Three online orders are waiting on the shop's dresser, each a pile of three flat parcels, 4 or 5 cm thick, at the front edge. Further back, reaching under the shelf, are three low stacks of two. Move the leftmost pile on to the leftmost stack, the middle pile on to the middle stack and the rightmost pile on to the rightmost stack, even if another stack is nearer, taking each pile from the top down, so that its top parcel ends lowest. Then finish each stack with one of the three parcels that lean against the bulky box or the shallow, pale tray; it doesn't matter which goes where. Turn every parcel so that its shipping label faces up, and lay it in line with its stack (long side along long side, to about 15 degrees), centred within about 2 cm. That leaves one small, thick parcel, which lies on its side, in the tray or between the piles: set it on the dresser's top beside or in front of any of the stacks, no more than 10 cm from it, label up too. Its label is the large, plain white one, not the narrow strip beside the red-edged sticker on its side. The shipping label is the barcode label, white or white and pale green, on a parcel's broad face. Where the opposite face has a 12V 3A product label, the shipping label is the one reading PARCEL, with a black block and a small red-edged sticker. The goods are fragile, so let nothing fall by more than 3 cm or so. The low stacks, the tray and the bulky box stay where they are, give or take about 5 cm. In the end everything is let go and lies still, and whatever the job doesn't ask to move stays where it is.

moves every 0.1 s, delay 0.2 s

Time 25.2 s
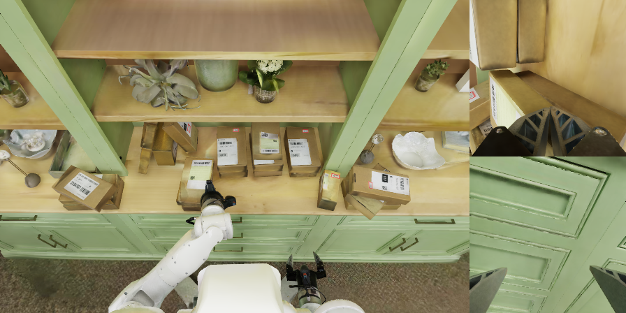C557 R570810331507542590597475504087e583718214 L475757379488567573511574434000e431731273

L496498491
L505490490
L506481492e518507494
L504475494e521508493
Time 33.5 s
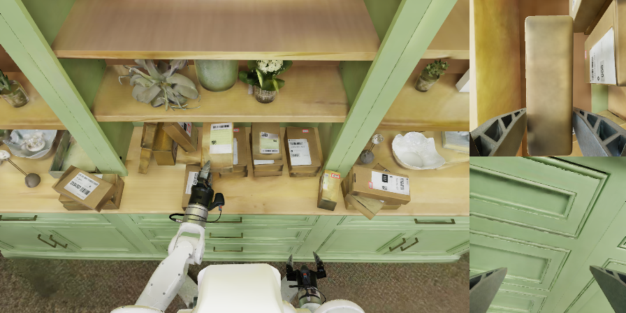C557 R570810331507542590597475504087e583718214 L480724390519493598499600508040e427732249

L535488516500500499490
L522490510
L523491509500501498490
L528493513
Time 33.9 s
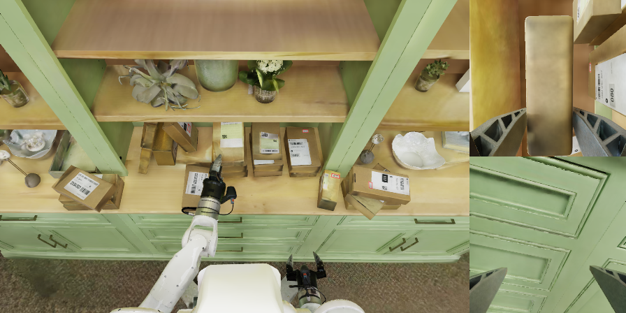C557 R570810331507542590597475504087e583718214 L490722395518494598499600507040e434735256

L536491515499501499490
L523492510
L522493509498501499490
L528497512496500500490
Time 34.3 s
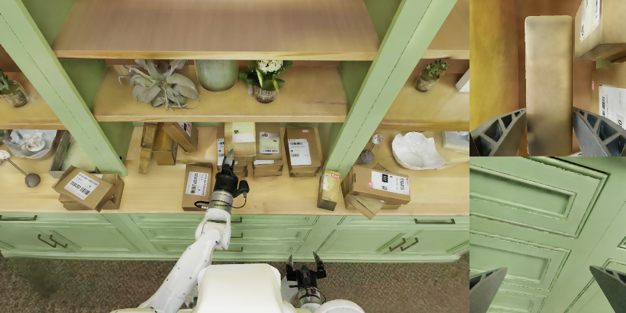C557 R570810331507542590597475504087e583718214 L500720400519496598500600504040e442736263

L537494514496501499490
L524493509e512497518
L523496508498501500490e511496518
L526500510495501500490
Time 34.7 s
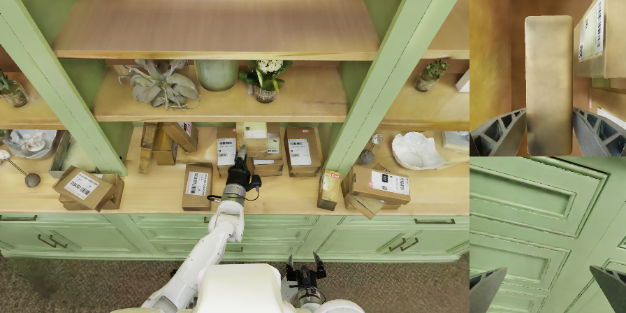C557 R570810331507542590597475504087e583718214 L511720404520502598501600498040e449735270

L530499510495502499490
L518495507
L514498505498500500490
L514500504497500500490
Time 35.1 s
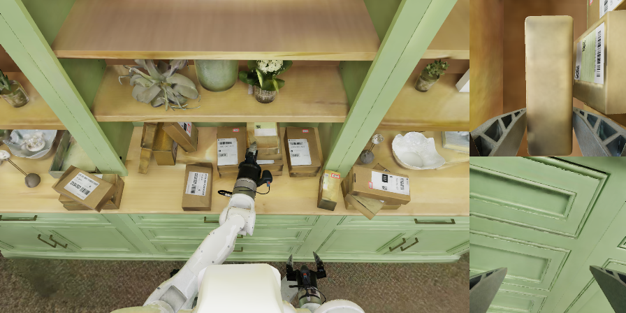C557 R570810331507542590597475504087e583718214 L520722407521508597501600491040e454733276

L515498504497501500490
L511498504
L507496503499500500490
L504499502
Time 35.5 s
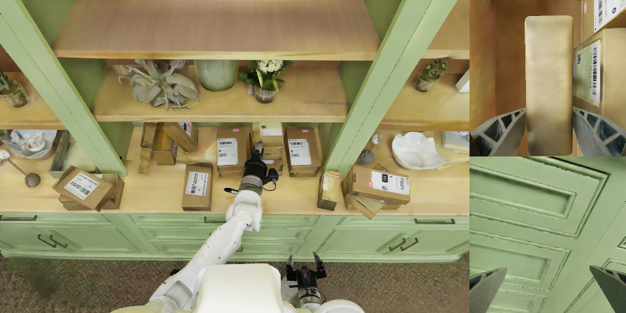C557 R570810331507542590597475504087e583718214 L525723409521513597500599486040e458732279

L501501502
L500504502
L500505502
L500505502
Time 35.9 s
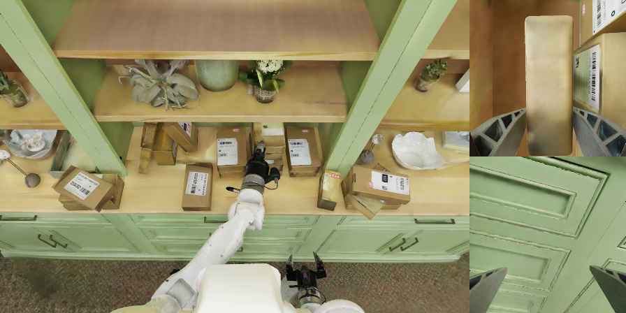C557 R570810331507542590597475504087e583718214 L525725409521514597500599486040e459732280

L500504501
L500503500
L500502500
hold
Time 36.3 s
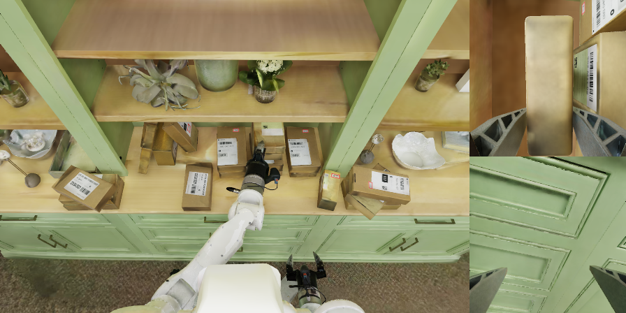C557 R570810331507542590597475504087e583718214 L526725410521513597500599487040e459732280

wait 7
L500504501494501502518
L501506502487501505518
L500505502485500506515
L501496504487500505500
L499496495493500503500
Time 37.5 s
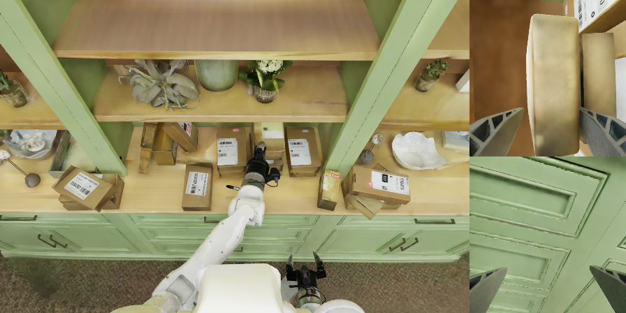C557 R570810331507542590597475504087e583718214 L526729410521532593494595469055e459730284

L497495487
L496496482
L496494482
L496494483
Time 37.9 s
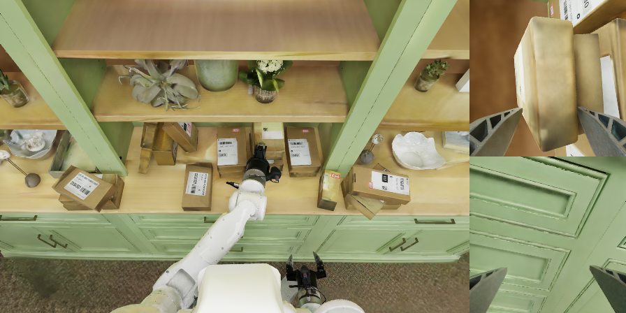C557 R570810331507542590597475504087e583718214 L525730406520537591493593464056e459729286

L497495486
L497496489
L498488491
L498479492
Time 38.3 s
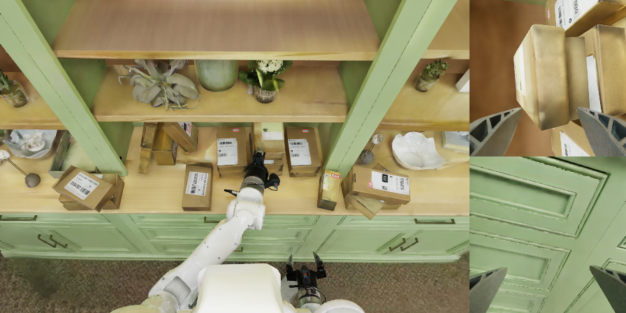C557 R570810331507542590597475504087e583718214 L524729400520537591493593464056e457731283

L500482496
L500488501
L500494501
L500494501
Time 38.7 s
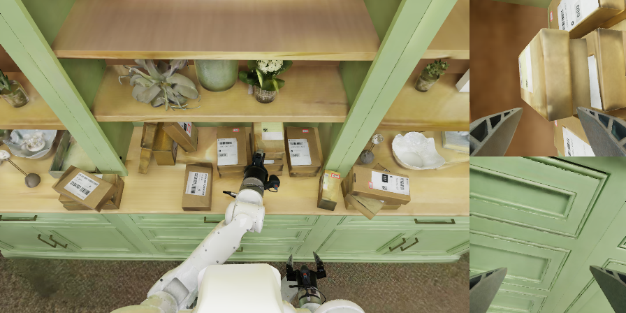C557 R570810331507542590597475504087e583718214 L523726398520537591492593464056e456731282

L500494501
L500494501
L500496501
L500497501
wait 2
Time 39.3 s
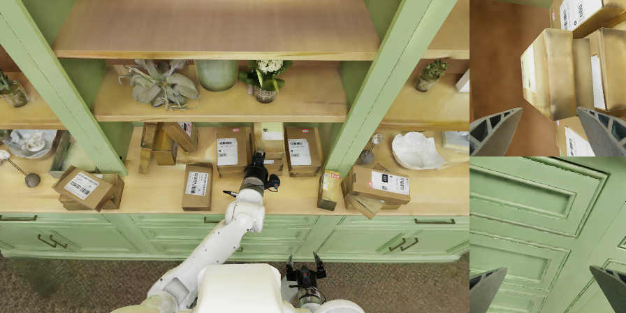C557 R570810331507542590597475504087e583718214 L523724398520536591492593465056e456731283

hold
hold
R488491502502500506484 L489501498498501506460
R476482505504501513484 L479502497497502513460
R475482505503501512490 L479499499498502512460
